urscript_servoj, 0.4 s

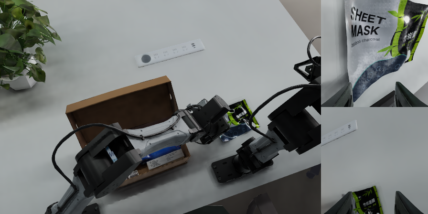R joints -78 83 80 -87 -47 -59, 171 -497 244, 72 16 -68, -16 -91 -39, 44. L joints -74 130 93 -15 10 -85, 127 -266 44, 0 -64 -77, 13 -76 63, 45. Camera -75 21 827, 40 -13 -91, -32 -95 0
servoj([-1.3579, 1.4570, 1.3942, -1.5131, -0.8254, -1.0284]) # right
rq_move(140) # right
servoj([-1.2928, 2.2653, 1.6211, -0.2579, 0.1695, -1.4874]) # left
rq_move(137) # left

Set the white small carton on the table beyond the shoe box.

servoj([-1.2653, 2.1528, 1.7295, -0.5991, 0.2203, -1.2551]) # left
rq_move(136) # left
